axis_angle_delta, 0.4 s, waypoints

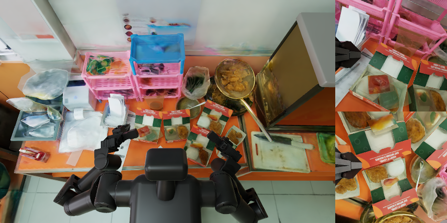R 312 -312 153, 57 3 -82, 64 -64 42, 0. L 380 237 180, 70 -21 -68, -70 -34 -63, 0. Camera -33 -9 1300, 42 0 -91, 1 -100 0

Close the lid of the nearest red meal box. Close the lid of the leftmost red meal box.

right position: 1.2 5.8 -2.5; rotation: -0.94 0.17 0.29 18.2
left position: 5.1 -8.2 -4.0; rotation: 0.81 -0.18 -0.57 19.7
